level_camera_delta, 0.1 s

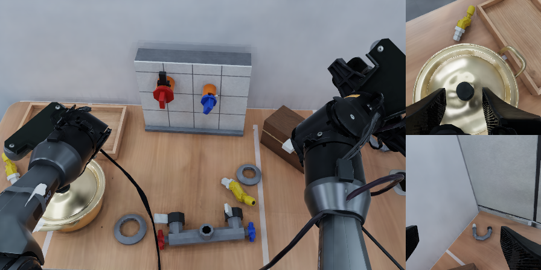R 287 388 403, 66 36 66, 57 32 -75, 92. L -271 571 383, -46 85 27, 50 0 87, 42. Camera 702, 0 77 64, 100 0 0

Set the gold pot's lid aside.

R500500500500500500500 L495517501500500500501
